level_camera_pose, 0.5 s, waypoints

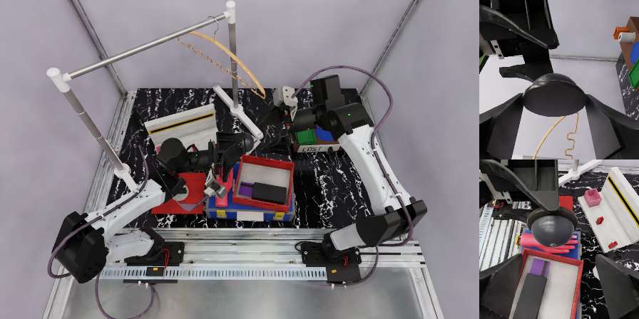R 69 594 420, -95 30 -2, -3 -4 100, 85. L 7 614 404, 99 -10 7, 9 100 3, 68. Camera 947, 0 86 50, 100 0 0
R517648355405530498497496600085 L502654351599490507509600503068

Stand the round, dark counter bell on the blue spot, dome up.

R514647353404529495494495600086 L501655351599489507510599504055
